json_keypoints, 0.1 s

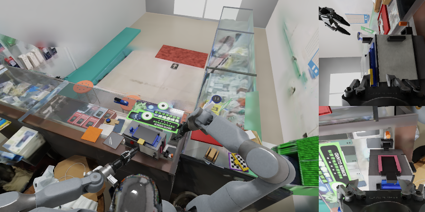R 476 -189 241, 26 42 -87, -87 49 -2, 86. L 414 58 174, 68 -71 -18, -13 13 -98, 35. Camera -105 -49 1154, 67 -5 -74, -6 -100 1
{"right": {"points": [445.3, -240.1, 345.5, 522.4, -215.1, 242.4, 430.4, -163.2, 240.4]}, "left": {"points": [332.4, 143.8, 195.8, 410.2, 61.9, 146.8, 417.2, 54.7, 200.7]}}

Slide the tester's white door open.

{"right": {"points": [445.6, -240.3, 345.6, 522.8, -215.5, 242.4, 430.3, -163.1, 240.5]}, "left": {"points": [327.4, 125.2, 170.1, 398.9, 37.7, 114.9, 406.1, 28.9, 188.8]}}
